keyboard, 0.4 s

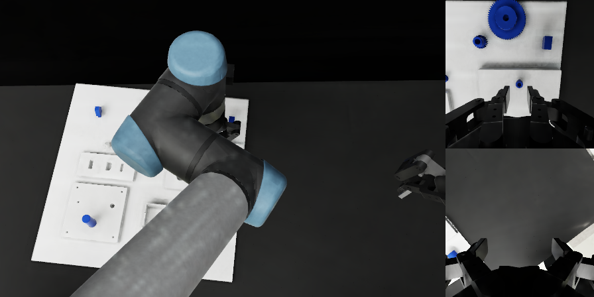R 271 539 117, 2 100 1, 77 -1 -64, 85. L -34 767 308, -1 100 -1, 99 1 -10, 25. Camera 848, 0 93 36, 100 0 0

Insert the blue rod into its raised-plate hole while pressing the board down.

L> r1
